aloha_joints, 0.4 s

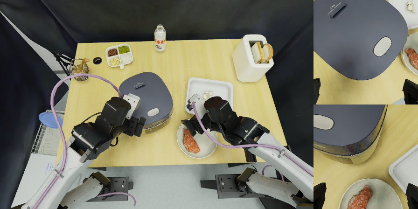R joints 42 72 66 -42 0 0, 261 -78 257, 50 46 -74, 67 -74 -1, 89. L joints -37 67 78 -63 -6 -8, 246 155 309, 56 -28 -78, -44 -90 0, 89. Camera 17 57 939, 40 1 -92, -2 -100 -2
[-0.637, 1.170, 1.363, -1.101, -0.108, -0.142, 0.99, 0.734, 1.256, 1.158, -0.728, 0.000, 0.005, 0.99]

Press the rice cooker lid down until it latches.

done
